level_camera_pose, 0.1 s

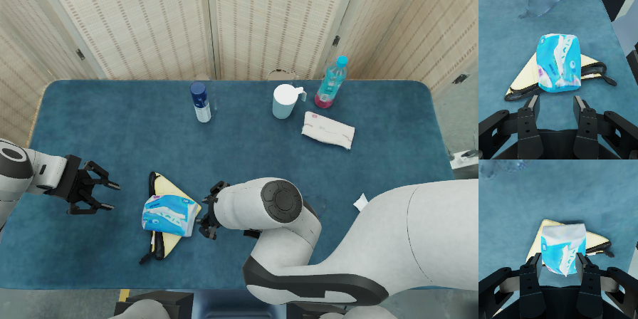R -85 732 145, -47 87 12, -24 1 -97, 42. L -335 739 185, 58 81 -9, -15 0 -99, 43. Camera 886, 0 93 36, 100 0 0
R479683286453587512476501403042 L416685296558581491485500401043

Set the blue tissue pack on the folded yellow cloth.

R481685284455589511476500403043 L416685297558581491485500401043
